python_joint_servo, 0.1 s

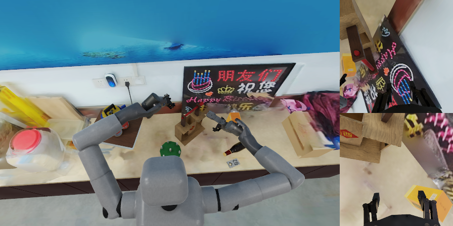R joints 107 79 -117 -107 48 44 18, 497 -351 199, 59 8 -81, 67 -60 43, 72. L joints -123 22 106 -83 75 -53 -3, 552 -39 407, 55 -39 -74, 78 55 30, 33. Camera -85 -13 1249, 55 -1 -83, -5 -100 -2
right.servo_j([1.868, 1.386, -2.046, -1.872, 0.837, 0.760, 0.312])
right.gripper.move(0.072)
left.servo_j([-2.149, 0.381, 1.848, -1.448, 1.301, -0.925, -0.053])
left.gripper.move(0.033)

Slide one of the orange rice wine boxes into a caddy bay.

right.servo_j([1.745, 1.480, -2.075, -1.791, 1.055, 0.567, 0.124])
left.servo_j([-2.072, 0.260, 1.842, -1.429, 1.228, -0.857, -0.212])
left.gripper.move(0.034)
